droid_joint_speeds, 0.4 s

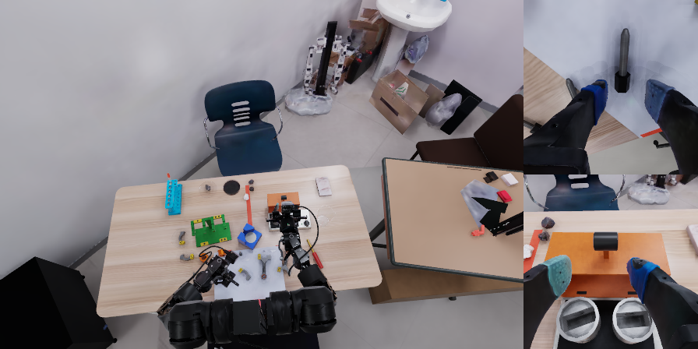R joints 14 18 -26 75 24 -20 -11, 428 -158 155, 93 -3 -38, -3 -100 0, 46. L joints -14 -29 52 83 -30 4 75, 179 132 12, -6 5 -100, -63 -78 0, 30. Camera -42 -37 1251, 50 -3 -87, -11 -99 -2

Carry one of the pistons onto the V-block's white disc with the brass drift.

[0.00, 0.00, 0.00, -0.01, 0.00, 0.00, 0.00, 0.51, -0.03, -0.02, 0.05, 0.01, -0.04, 0.03, -0.02, 0.69]
